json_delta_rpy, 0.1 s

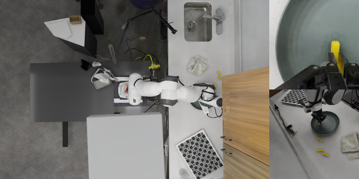R 644 -103 36, 0 2 -100, -43 90 2, 11. Camera -26 -46 2010, 1 2 -100, 100 -1 1

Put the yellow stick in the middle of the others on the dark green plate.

{"arm": {"position": {"x": 0.2, "y": 0.3, "z": -1.5}, "grip": 0.00}}
